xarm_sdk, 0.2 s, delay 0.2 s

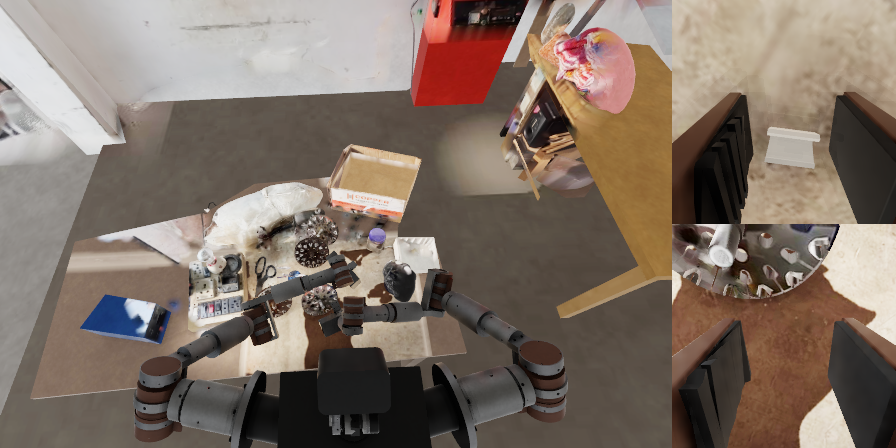R 270 25 117, 38 15 -91, 36 -93 0, 34. L 454 -18 16, 17 -13 -98, -79 -62 -6, 31. Camera -33 14 1336, 48 0 -88, -4 -100 -2
right.set_servo_cartesian([270.4, 25.5, 117.1, -179.9, -24.2, 21.4])
right.set_gripper_position(398)
left.set_servo_cartesian([453.7, -18.1, 16.2, -176.7, -11.9, -52.6])
left.set_gripper_position(370)

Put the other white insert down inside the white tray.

right.set_gripper_position(390)
left.set_servo_cartesian([451.4, -14.6, 39.1, -176.5, -11.8, -52.7])
left.set_gripper_position(350)
